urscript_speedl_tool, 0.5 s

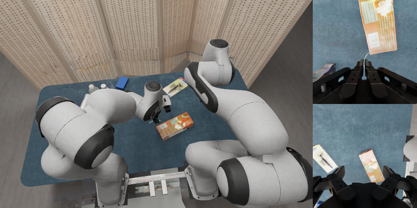R 224 795 544, -2 100 -1, 6 -1 -100, 85. L -19 976 486, 0 100 0, 26 0 -97, 4. Camera 1095, -1 86 52, 100 1 0

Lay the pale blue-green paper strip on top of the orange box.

speedl(in_tool([0.000, 0.000, 0.000, 0.00, 0.00, 0.00]), a=5) # right
rq_move(0) # right
speedl(in_tool([0.088, 0.043, 0.023, 0.00, 0.00, 0.00]), a=5) # left
rq_move(255) # left
